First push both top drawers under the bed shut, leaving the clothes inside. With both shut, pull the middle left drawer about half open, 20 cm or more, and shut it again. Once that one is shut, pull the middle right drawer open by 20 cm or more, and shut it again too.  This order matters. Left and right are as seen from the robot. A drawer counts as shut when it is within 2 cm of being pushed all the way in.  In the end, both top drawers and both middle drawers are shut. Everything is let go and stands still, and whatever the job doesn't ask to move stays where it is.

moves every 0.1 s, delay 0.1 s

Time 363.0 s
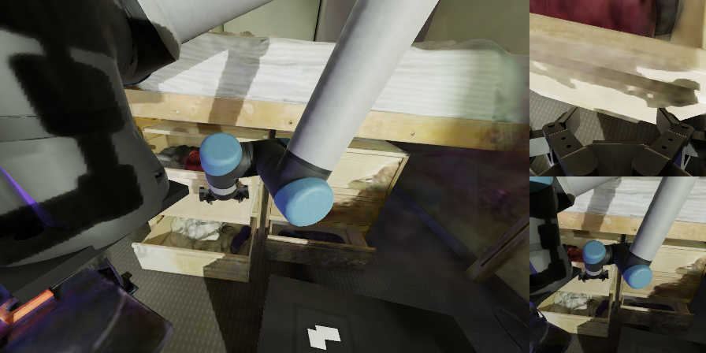C529 R472589363490582556598500518085

R501503516502507500500
R501503516501507500500
R501503518501507500500
R502503518502507500500
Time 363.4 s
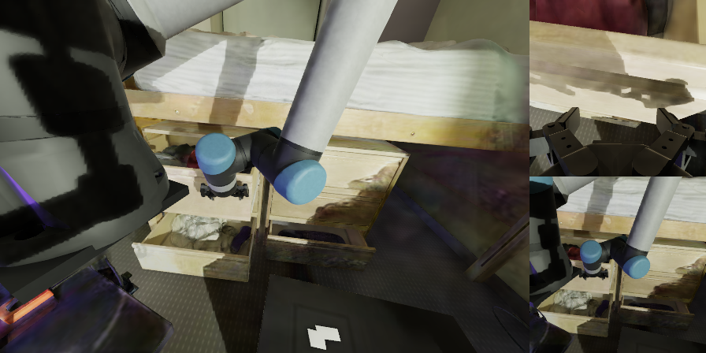C529 R472590368494581558600500509085

R502503517502507499500
R502503516502507499500
R501502517502507499500
R501503518502507500500
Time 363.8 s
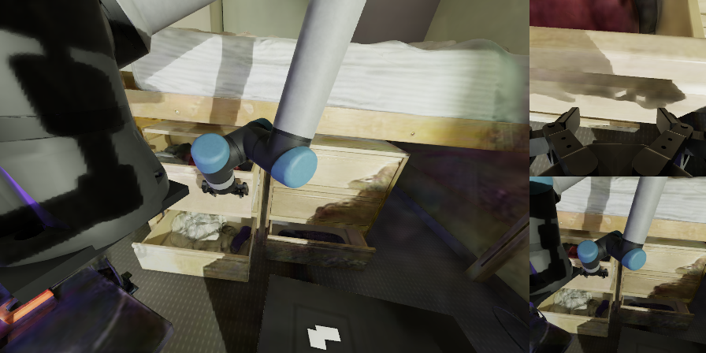C529 R472591374500580560600500500085

R501502518502507500500
R502503517501506500500
R502503517503504500500
R502504517504502499500
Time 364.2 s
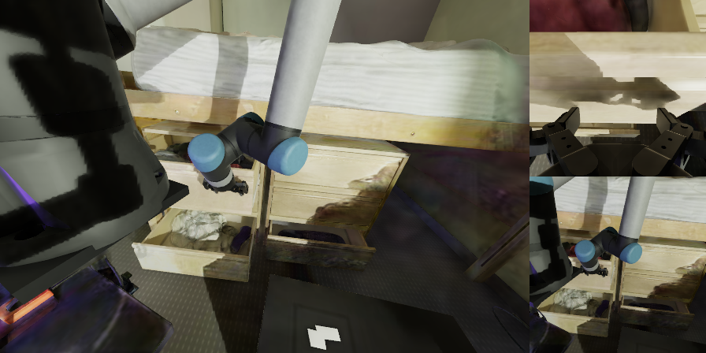C529 R473592379505579561600500492085

R502504517505500499500
R502505517505500499500
R502506517505500500500
R501506517505500500500
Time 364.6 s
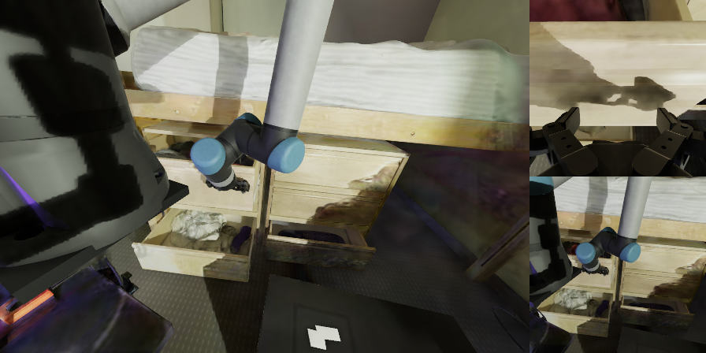C529 R474593385507575565600500490085

R501506517505499500500
R500505512504499500500
R500505512504500500500
R500505513504500500500
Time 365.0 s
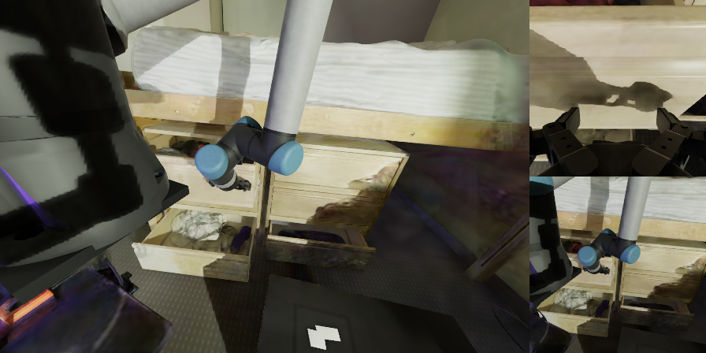C529 R475595390507571570600500491085

R500506516505500500500
R501507516505499500500
R500507516505500500500
R500507517504500500500
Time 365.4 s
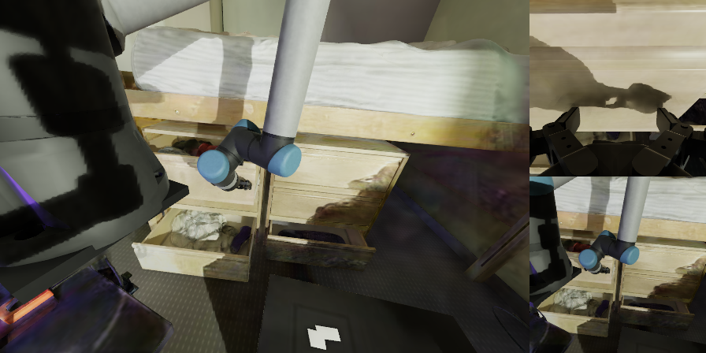C529 R475596396507567574600500491085

R500506517504500500500
R500505512503499500500
R500505511504499500500
R500506512504500500500
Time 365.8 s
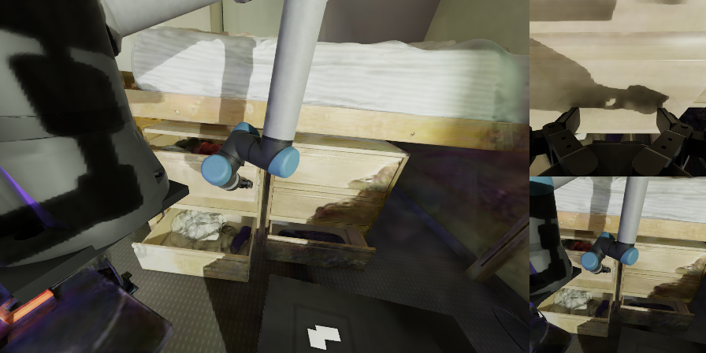C529 R476598401507564577600500491085

R501507516505500500500
R500507517505500500500
R500506517505500499500
R500506516505500500500
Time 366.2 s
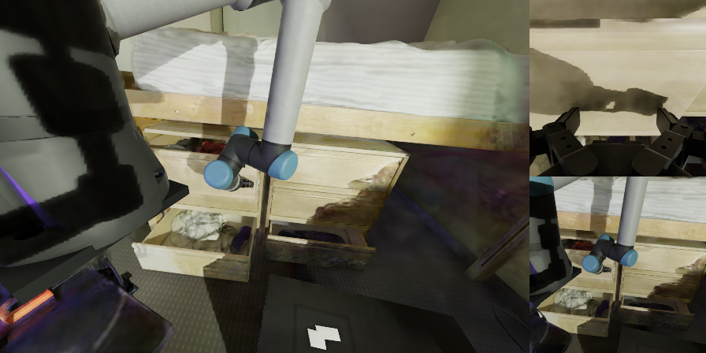C529 R477599406508559580600500491085

R501506516505500500500
R500506511503499500500
R500506512503499500500
R500506512503500500500
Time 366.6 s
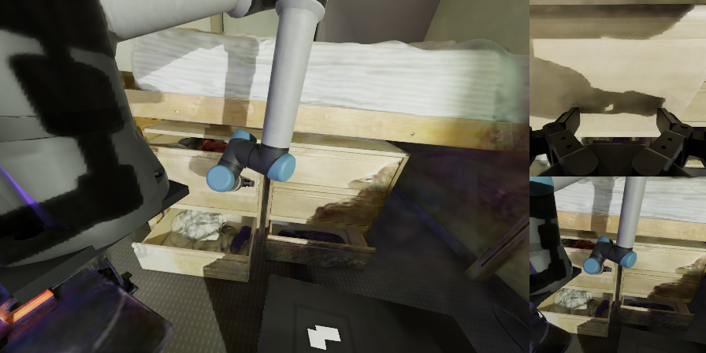C529 R477600411508554583600500491085

R500507516505500500500
R500507516505500499500
R500507516505499500500
R500506516505500500500
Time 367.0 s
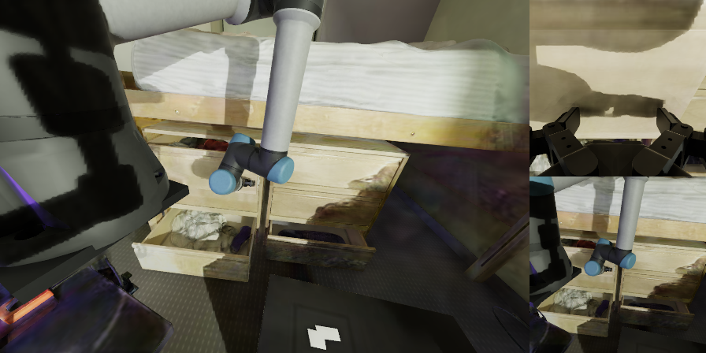C529 R478602417508550586600500491085

R500506516505500500500
R499505512503500500500
R499506511503499500500
R500506512504499500500
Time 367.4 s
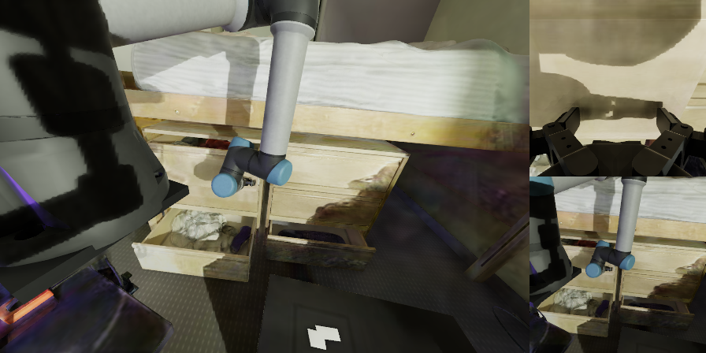C529 R479603422508545589600500491085

R500507516505500500500
R500507516505500500500
R499507516504500500500
R500507516505499499500
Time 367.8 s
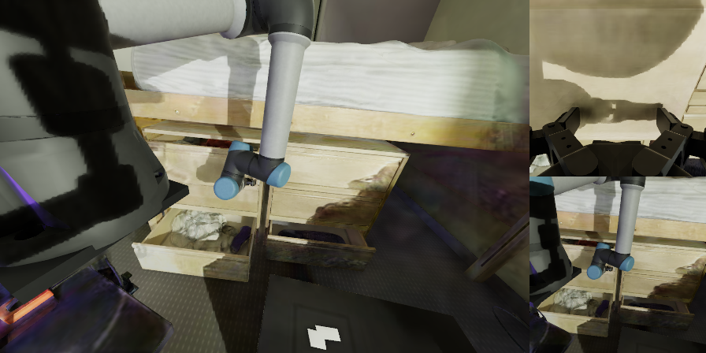C529 R479605427508540591600500491085

R500507516505500500500
R500506511504500500500
R499506511503500500500
R499506512503499500500
